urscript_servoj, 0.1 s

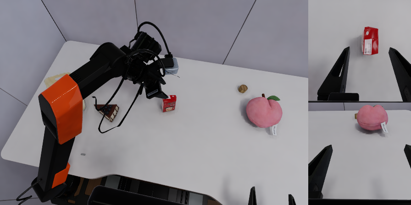R joints 0 1 0 2 1 1, 123 -328 115, 100 1 -2, 1 -100 0, 94. L joints -32 128 -127 58 -21 31, 375 26 141, 21 -55 -81, -93 -36 1, 55. Camera 60 -8 668, 44 10 -89, 22 -98 0
servoj([0.0013, 0.0223, -0.0070, 0.0268, 0.0172, 0.0202]) # right
rq_move(0) # right
servoj([-0.5623, 2.2295, -2.2118, 1.0124, -0.3642, 0.5357]) # left
rq_move(105) # left

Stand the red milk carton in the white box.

servoj([-0.5802, 2.2491, -2.2420, 1.0133, -0.3559, 0.5311]) # left
rq_move(102) # left
